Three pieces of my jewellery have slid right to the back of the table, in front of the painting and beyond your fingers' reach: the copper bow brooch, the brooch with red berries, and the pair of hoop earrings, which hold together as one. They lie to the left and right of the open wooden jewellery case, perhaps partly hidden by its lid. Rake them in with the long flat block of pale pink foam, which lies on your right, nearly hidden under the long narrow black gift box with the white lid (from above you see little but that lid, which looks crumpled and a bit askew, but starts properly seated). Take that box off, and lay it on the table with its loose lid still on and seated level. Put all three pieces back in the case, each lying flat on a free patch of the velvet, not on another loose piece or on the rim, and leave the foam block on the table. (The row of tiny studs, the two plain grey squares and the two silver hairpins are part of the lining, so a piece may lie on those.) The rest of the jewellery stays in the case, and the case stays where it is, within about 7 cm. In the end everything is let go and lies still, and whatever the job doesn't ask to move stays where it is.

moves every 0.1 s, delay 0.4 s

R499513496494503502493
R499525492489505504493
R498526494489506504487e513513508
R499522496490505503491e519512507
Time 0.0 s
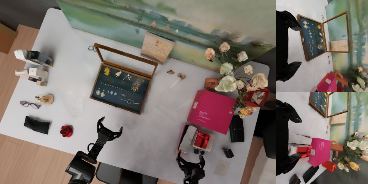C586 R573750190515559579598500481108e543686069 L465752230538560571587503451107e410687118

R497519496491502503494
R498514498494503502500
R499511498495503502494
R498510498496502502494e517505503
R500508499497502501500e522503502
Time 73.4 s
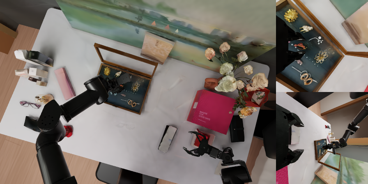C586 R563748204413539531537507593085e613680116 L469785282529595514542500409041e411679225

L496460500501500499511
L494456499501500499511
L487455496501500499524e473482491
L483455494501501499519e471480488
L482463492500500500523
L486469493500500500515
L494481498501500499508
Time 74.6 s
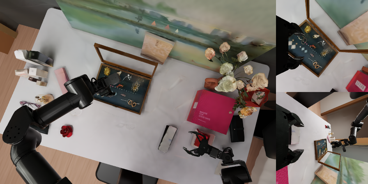C586 R563748204413539531537507593085e613680116 L458755277529595513543499410079e393664219

hold
hold
hold
hold
hold
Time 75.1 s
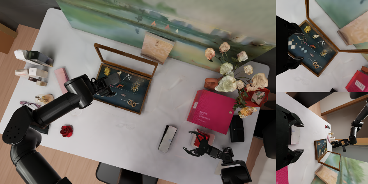C586 R563748204413539531537507593085e613680116 L458755277529595513543500410079e393664219

hold
hold
hold
hold
hold
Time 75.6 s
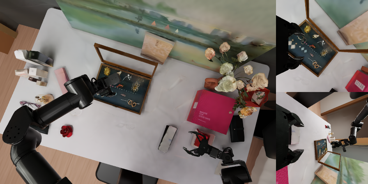C586 R563748204413539531537507593085e613680116 L459755277529595513543500410079e393664219

done
